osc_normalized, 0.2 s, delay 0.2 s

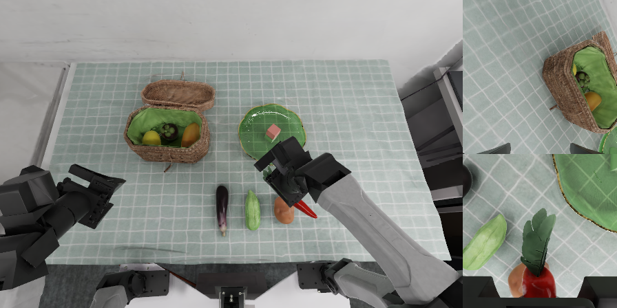R 231 -178 112, 10 9 -99, 64 -77 -1, 30. L 243 290 210, 57 6 -82, 70 -55 45, 74. Camera 149 0 755, 33 -1 -94, -4 -100 0

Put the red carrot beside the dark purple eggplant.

[-0.010, 0.158, -0.002, 0.001, -0.003, -0.071, 1.00, 0.000, 0.000, 0.000, 0.000, 0.004, 0.001, -1.00]
